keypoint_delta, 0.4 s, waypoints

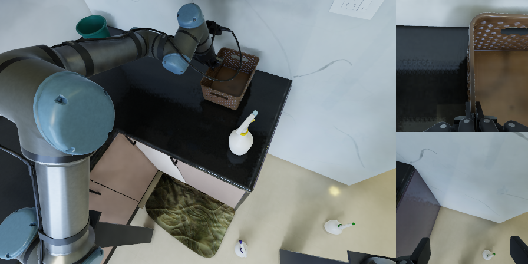R 591 334 233, 8 88 46, 99 -1 -15, 88. L 13 664 653, 23 93 27, 89 -9 -44, 4. Camera 771, -7 89 45, 100 7 0

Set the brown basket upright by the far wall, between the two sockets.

L500512501495499502503499498
